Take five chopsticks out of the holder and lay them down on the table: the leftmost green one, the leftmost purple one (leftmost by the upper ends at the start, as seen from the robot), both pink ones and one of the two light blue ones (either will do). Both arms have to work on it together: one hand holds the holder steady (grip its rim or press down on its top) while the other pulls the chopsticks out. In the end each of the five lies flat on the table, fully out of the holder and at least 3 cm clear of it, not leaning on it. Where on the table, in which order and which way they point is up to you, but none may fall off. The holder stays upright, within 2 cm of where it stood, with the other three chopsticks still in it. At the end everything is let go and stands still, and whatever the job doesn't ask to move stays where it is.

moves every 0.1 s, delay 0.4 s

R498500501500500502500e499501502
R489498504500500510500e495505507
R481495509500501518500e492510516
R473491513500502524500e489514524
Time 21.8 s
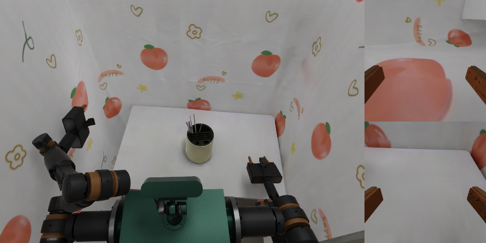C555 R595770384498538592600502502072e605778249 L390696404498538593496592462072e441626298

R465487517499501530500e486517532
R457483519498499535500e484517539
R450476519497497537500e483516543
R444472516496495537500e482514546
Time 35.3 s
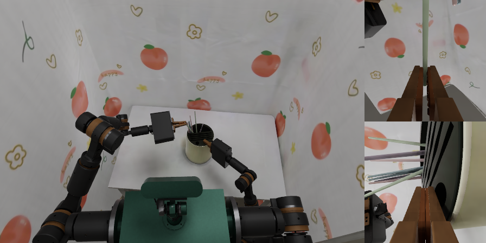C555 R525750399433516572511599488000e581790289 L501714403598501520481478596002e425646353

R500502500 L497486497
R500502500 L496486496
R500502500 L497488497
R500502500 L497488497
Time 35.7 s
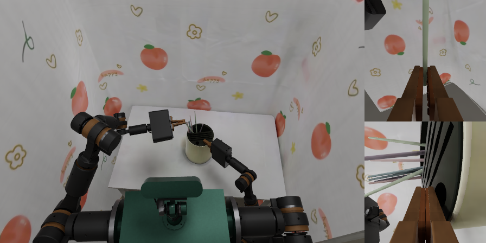C555 R525750399433516572511599488000e581790289 L500709401598501520481478596002e424642350

R500502500 L497488497
R500503500 L497486497
R500503500 L496486497
R499502500 L496487496
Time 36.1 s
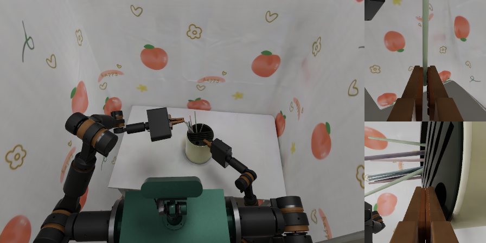C555 R525750399433516572511599488000e581790289 L498704400598500520481478596002e423638346

L497487496
R500502500 L497488497
R500502500 L497488497
R500502499 L497487497
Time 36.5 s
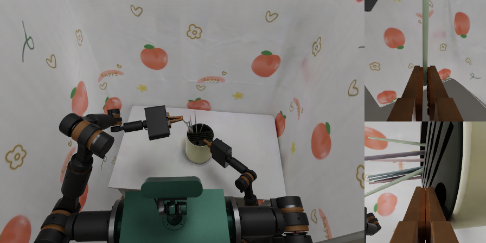C555 R525750399433516572511599488000e581790289 L497698398598500520481478596002e422634342

R500502499 L497486497
R500502500 L496486496
R500502500 L496486496
R500502500 L497486497
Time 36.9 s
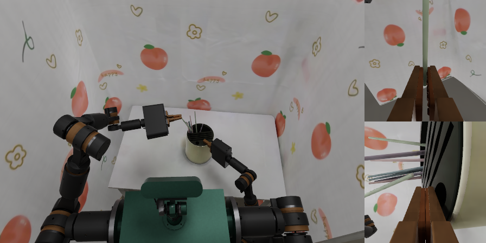C555 R525750399433516572511599488000e581790289 L496693397598500520481478596002e420630338

R500502500 L497488497
R500502500 L497488497
R499502500 L497487497
R500502500 L497486496
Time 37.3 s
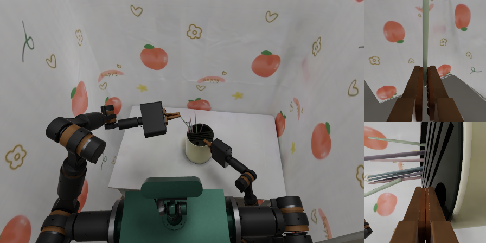C555 R525750399433516572511599488000e581790289 L494687395598500520481478596002e419627334

R500502500 L496486496
R500502500 L496486496
R500502500 L497486497
R500502500 L497488497
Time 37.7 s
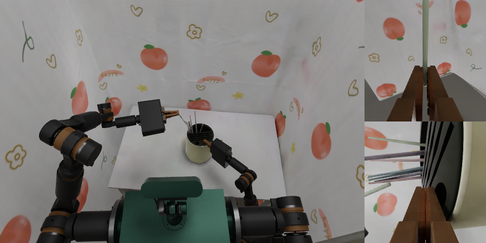C555 R525750399433516572511599488000e581790289 L493682394598500520481478596002e417624330

R500502500 L498494498
R499502500 L500498500
R499502500
R500502500
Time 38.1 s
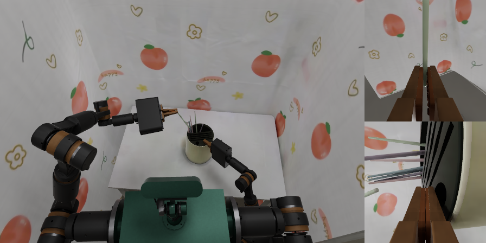C555 R525750399433516572511599488000e581790289 L492677392598500520481478596002e416621325

R500502500
R500502500
R500503500
R500502500
R500502500
R500502500
R500502500
R500502500
R500502500
R500502500 L499505501501500501498e500501503
R500502499 L498521505504500506498e500504508
R500502500 L496542510507501513498e501507515
R499503500 L492561514510502519498e502512521
R500502500 L486576516514503523498e502515526
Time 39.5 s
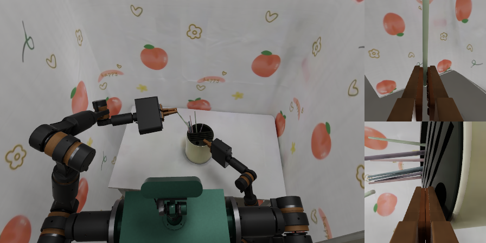C555 R525750399433516572511599488000e581790289 L491676392598501520481478596002e416621325

L479587517517505527498e502519529
R499502500 L471595517519509530498e503523532
R499502500 L462600517520513532498e504527534
R500502500 L455601517522517533498e504530534
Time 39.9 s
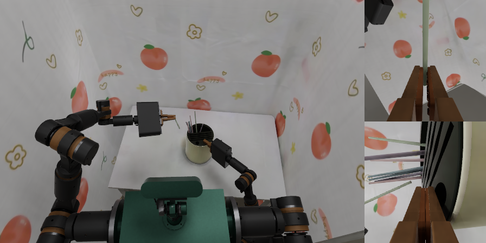C555 R525750399433516572511599488000e581790289 L488697396596521519490462592002e416625332

R500503500 L450597517522520533498e504533533
R500502500 L446590516521523532498e504534531
R500502500 L445582517521526530498e504535529
R500502500 L448571517519526527498e503535525
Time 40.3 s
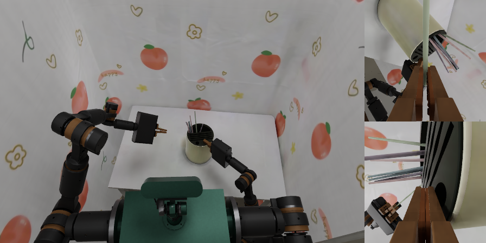C555 R525750399433516572511599488000e581790289 L473739404579558517528440575002e417635345

R500502499 L455558516516525523498e503531521
R500502500 L463547515513523520498e503528517
R500502500 L470538513511520517498e502524513
R500502500 L479526510508515512498e502518509
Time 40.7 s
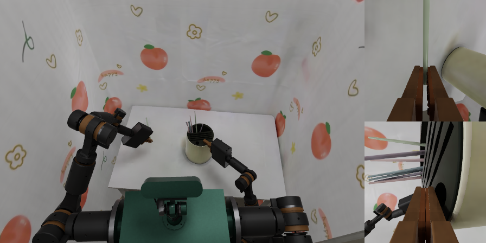C555 R525750399433516572511599488000e581790289 L449775411550585518578447534002e418648358

R500502500 L488515506504508506498e501511505
R500502500 L496506502501503502498e500505502
R500502500
R500502500
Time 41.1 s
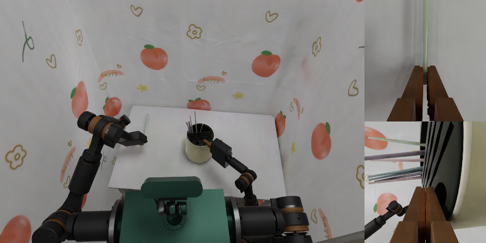C555 R525750399433516572511599488000e581790289 L434794418530593522595470497002e419659364

R500502500
R500502500
R500502500
R500502500
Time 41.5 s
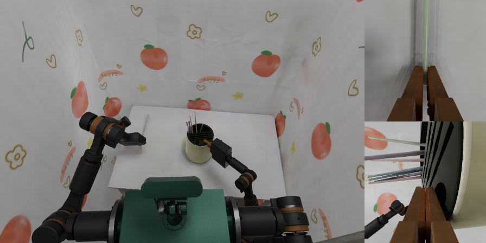C555 R525750399433516572511599488000e581790289 L431797419527593523596474491002e419662366

R500502500
R499502500
R499502500
R500502500
R500502500
R500502499
R500502500
R500502500 L500502500
R500503500 L500504500
R500502500 L500504500
L500504500
R500502500 L500503500
R500502500 L500502500
R499502500 L500501500500500500514
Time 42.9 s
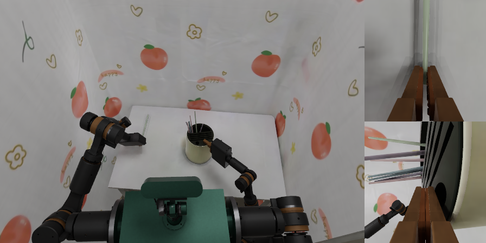C555 R525750399433516572511599488000e581790289 L431798419527594523596474492002e419662366

R499502500 L500501500500500500509
R500502500
R500502500
R500502500
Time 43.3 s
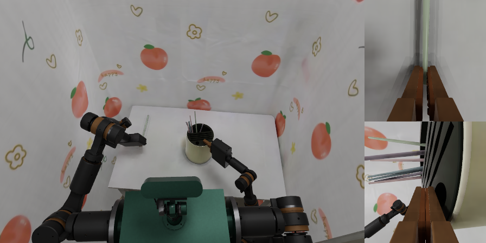C555 R525750399433516572511599488000e581790289 L432799419527594523596474492005e419663366

R500503500
R500502499
R500502500 L500494500
R500502500 L500488500
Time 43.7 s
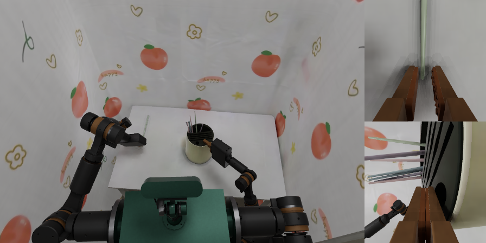C555 R525750399433516572511599488000e581790289 L432799419527594523596474492011e419663366

R500502500 L500492500
R500502500 L500498500
R500502500
R500503500
R499502500
R500502500
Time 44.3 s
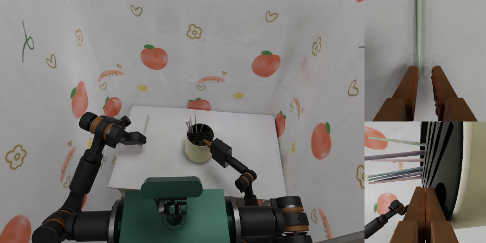C555 R525750399433516572511599488000e581790289 L432796420528593523596474491011e419661365

R500502499
R500502499
R500502500
R500502500
R500502500
R500502500
R500502500
R500503500 L503500499499499499500e501500500
R499502500 L510499493495494495500e501500500
L520498487491488490500e500500500
R500502500 L530495483487482486500e500501501
R500502500 L540490481482478482500e500501501
R500502500 L548483481478476478500e499502501
R500502500 L554475482476474475500e499502501
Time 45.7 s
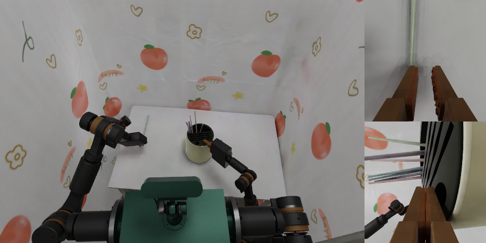C555 R525750399433516572511599488000e581790289 L435796417531593520595468499011e419661365

R500502500 L558467485474474474500e500502501
R500502500 L559457491471475472500e500502501
R500502500 L557448496471477471500e499503502
R500502500 L552442501471480471500e499502501
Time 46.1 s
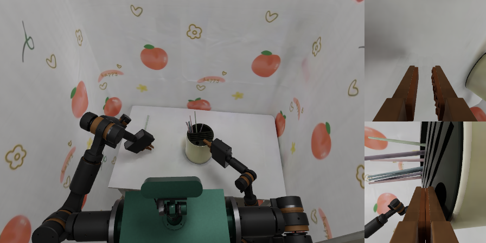C555 R525750399433516572511599488000e581790289 L454790409554584509574448543011e419662366

R500502500 L545437505472483470500e500503501
R500503499 L535437509474486472500e500503501
R500502500 L526441510477490475500e500502501
R500502500 L518446511481493477500e499502501
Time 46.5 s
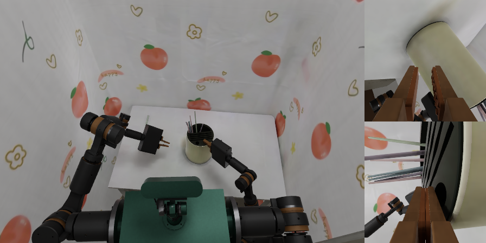C555 R525750399433516572511599488000e581790289 L479770406583555504526454585011e419662366

R500502500 L511455510484495481500e499502501
R500502500 L506467508489497486500e500501501
R499502500 L503482504494499492500e500501500
R500502500 L501494501498500497500e500500500
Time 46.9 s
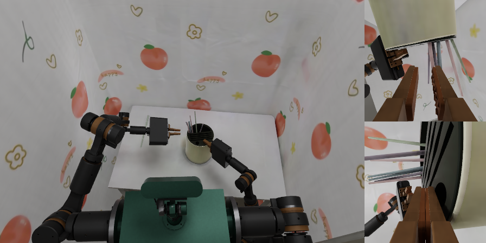C555 R525750399433516572511599488000e581790289 L494743410598518508494485599011e419663366

R500502500
R500502500
R500502500
R500503500
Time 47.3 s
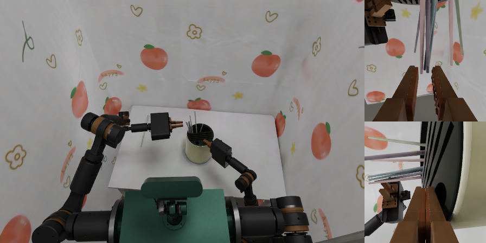C555 R525750399433516572511599488000e581790289 L497731412599501511489501599011e419664367

R500502500
R500502500
R500502500
R500502500
R500503499
R500502500
R499502500
R499502500
R500502500
R500502500 L506500502
R500502500 L512500503
R500502500 L513499503
R500502500 L513499502
R500502500 L507500501499500500489
R500503500 L502500500499500500489
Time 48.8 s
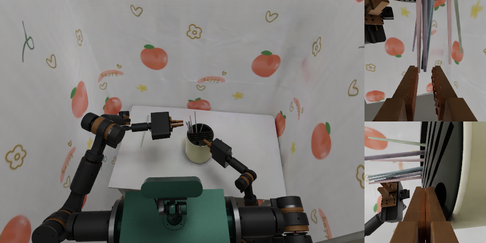C555 R525750399433516572511599488000e581790289 L498730413599500511489501599011e420664367

R500502500
R500502500
R500502499
R500502500
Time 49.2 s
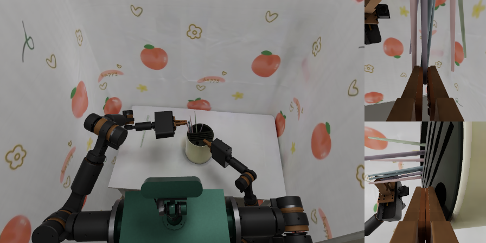C555 R525750399433516572511599488000e581790289 L502730414599500511489501599002e422665366

R500503500 L498494500
R499502500 L497489500
L497486501
R500502500 L497486500
R500502500 L497486500
R500502500 L497486500
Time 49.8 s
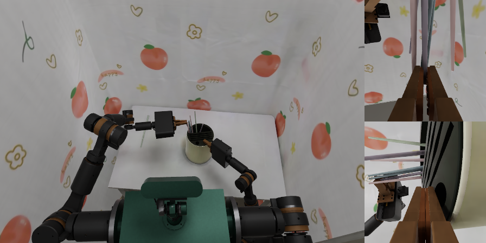C555 R525750399433516572511599488000e581790289 L502730414599500511489502599002e422665366

R500502500 L496485500
R500502500 L497489500
R500502500 L497489500
R500502500 L497487500
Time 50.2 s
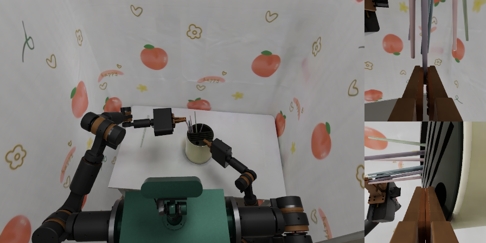C555 R525750399433516572511599488000e581790289 L501723415599500511489501599002e421660364

R500502500 L497485500
R500502499 L497485500
R500502500 L497486500
R499503500 L497486500
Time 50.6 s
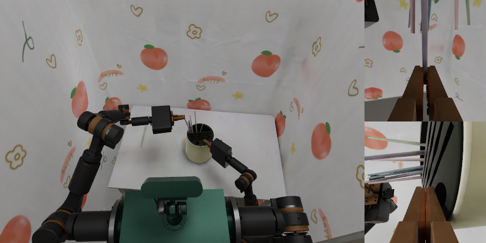C555 R525750399433516572511599488000e581790289 L499718414599500511489501599002e420656362

R500503500 L496486500
R500502500 L497489500
L497489500
R500502500 L497487500
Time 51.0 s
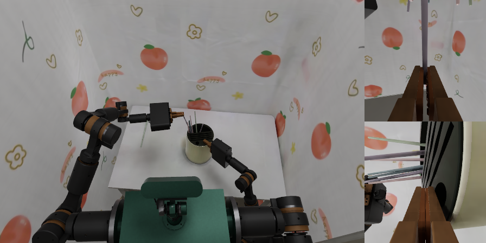C555 R525750399433516572511599488000e581790289 L498713414599500511489501599002e420652360

R500502500 L497485500
R500502500 L497486500
R500502500 L497487500
R500502500 L496486500
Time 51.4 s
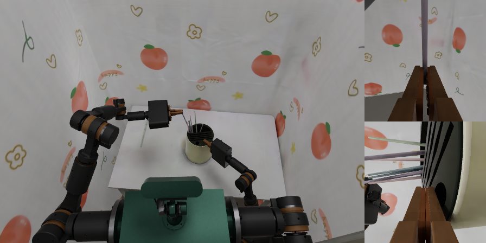C555 R525750399433516572511599488000e581790289 L497707414599500511489502599002e419648357

R500502499 L496485500
R500502499 L497488500
R499502500 L498489500
R500502500 L497487500
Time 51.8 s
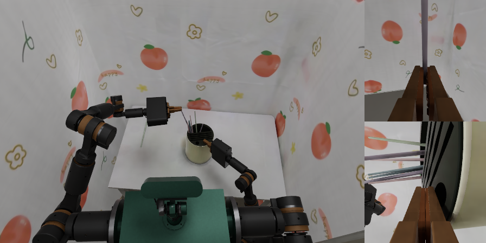C555 R525750399433516572511599488000e581790289 L495701414599500511489502599002e418645355

R500502500 L496486500
R500502500 L497486500
R500502500 L497486500
R499502500 L496486500
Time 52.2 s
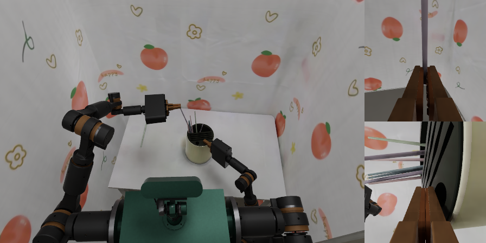C555 R525750399433516572511599488000e581790289 L495696414599500511489502599002e417641352

R500502500 L496486500
R500502500 L497489500
R500502500 L499495500
R500503500
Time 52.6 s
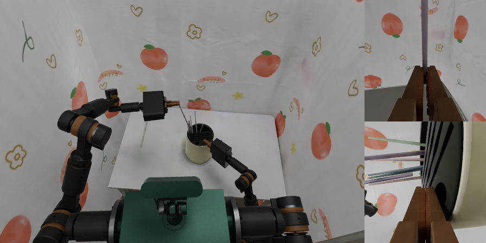C555 R525750399433516572511599488000e581790289 L493690414599500511489502599002e416638350

R500502500
R500502500
R500502500
R500502500
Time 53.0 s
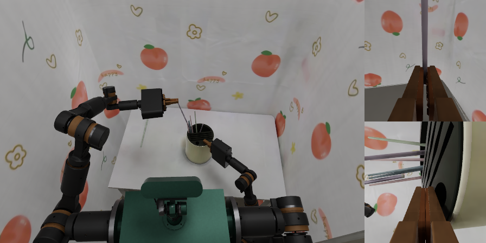C555 R525750399433516572511599488000e581790289 L492687413599500511489502599002e415637348

R500502500
R499502500
R500502500
R500502500
R500502500
R500502499
R500502500
R500502500
R500503500
R500502500 L500503501501500501499e501500500
R500502500 L500514502504499505499e502502501
R500502500 L499528503507499509499e503504503
R499502500 L497541503510500512499e504507506
R500502500 L494553504513501516499e506510508
R500502500 L490562504515502519499e507512509
R500502500 L486570503517504521499e508514510
R500502499 L481576502519507523499e509516510
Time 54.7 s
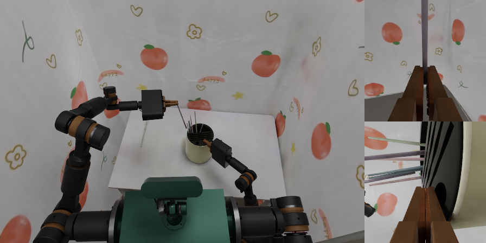C555 R525750399433516572511599488000e581790289 L491694415599508512489492599002e416637349

R500502500 L476579501521510525499e509516510
R500502500 L470579500522512527499e509517510
R500502500 L466576499523515527499e510517509
R500502500 L462572499522519526499e510519509
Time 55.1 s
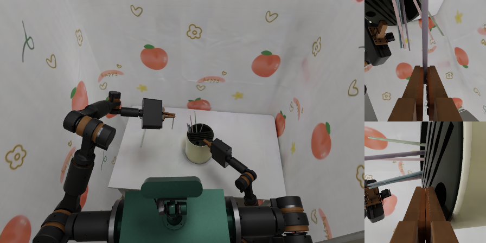C555 R525750399433516572511599488000e581790289 L486723416593536513500466594002e419643352

R500502500 L460567499521521526499e510520509
R500502500 L460559500520523525499e509518508
R500502500 L460553500518524523499e509518507
R500502500 L463545501516524521499e508517506
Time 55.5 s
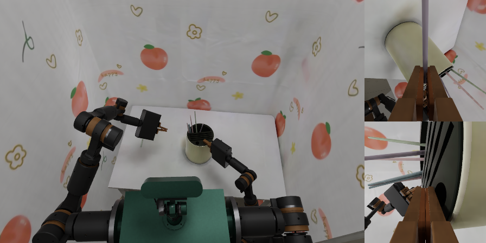C555 R525750399433516572511599488000e581790289 L472756416574566513537444574002e423650357

R500502500 L465540502515524520499e508516505
R499502500 L470532503512522517499e507515504
R500503500 L475525503510519514499e506513504
R500502500 L481519503508516511499e505510503
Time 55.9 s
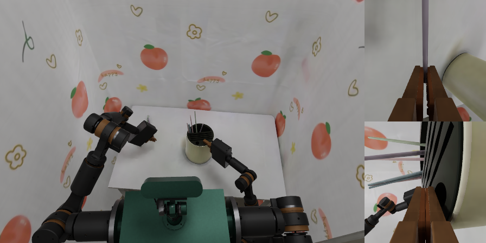C555 R525750399433516572511599488000e581790289 L454781416549586514578449537002e427657360

R500502500 L486514502505512509499e504508502
R500502500 L493508501503507505499e502504501
R500502500 L498503500501503501499e501502501
R500502500
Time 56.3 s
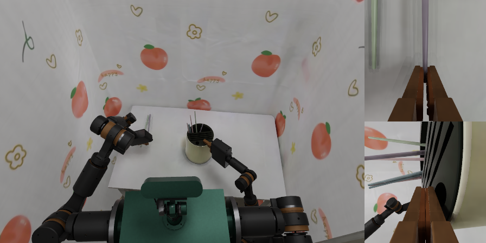C555 R525750399433516572511599488000e581790289 L442794418532593518595468501002e429663362

R500502500
R500502499
R500502500
R500502500
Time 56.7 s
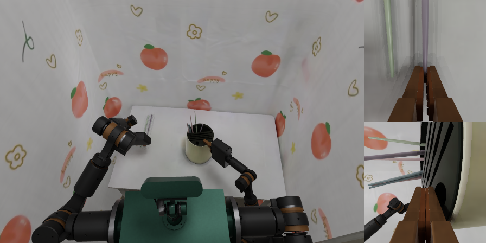C555 R525750399433516572511599488000e581790289 L439797418527594518596474491002e430665362

R500502500
R500502500
R500503500
R500502500
R500502500
R500502500
R500502499
R500502500
R500502500
R499502500 L500502500
R500503500 L500504500
R500502500 L500504500
R500502500 L500503500
R500502500 L500503500
R500502500 L500503500
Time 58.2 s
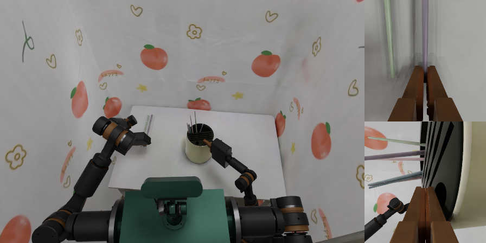C555 R525750399433516572511599488000e581790289 L439797418527595518596474491002e430665362

R500503500 L500501500500499500514
R500502500 L500500500500499500510
R500502500
R500502500
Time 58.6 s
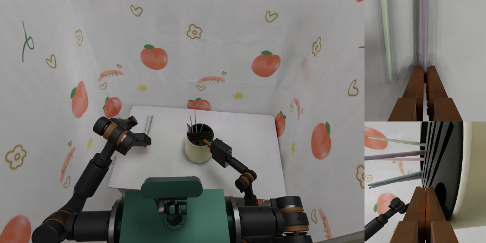C555 R525750399433516572511599488000e581790289 L439799418527595518596474491002e430666363

R500502500
R500502500
R499502499
R500502500 L500495500
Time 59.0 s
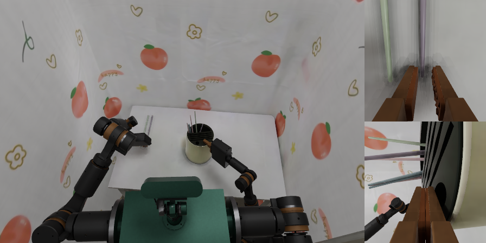C555 R525750399433516572511599488000e581790289 L439799418527594518596474491011e430666363

R500502500 L500489500
R500502500 L500492500
R500502500 L500497501
R500502500
R500502500
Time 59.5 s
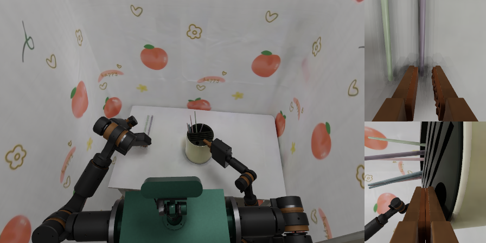C555 R525750399433516572511599488000e581790289 L439798418527594518596474491011e430666363

R499502500
R500502500
R500502500
R500502500
R500502499
R500502499
R500502500
R499502500
R499502500
R500503500 L502500499499499499500e501500500
R500503500 L508499497497496496500e500501501
L517498495494492493500e498501502
L525496493491488489500e496502503
L531492491488485486500e495503504
